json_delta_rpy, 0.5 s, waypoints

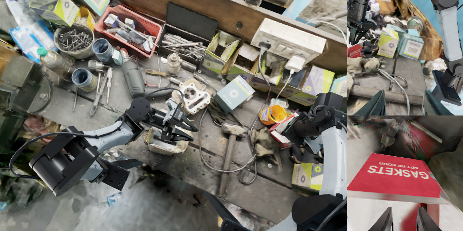R 439 -285 70, -1 4 -100, -95 32 2, 24. L 264 48 190, 2 -100 0, -93 -2 36, 35. Camera 184 74 844, 17 8 -98, 42 -91 0

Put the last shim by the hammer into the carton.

{"right": {"position": {"x": 0.9, "y": -2.6, "z": 75.6}, "rotation": {"roll": 0.1, "pitch": -1.0, "yaw": 0.4}, "grip": 0.23}, "left": {"position": {"x": 0.1, "y": 0.0, "z": -0.3}, "rotation": {"roll": 0.0, "pitch": 0.1, "yaw": 0.0}, "grip": 0.36}}
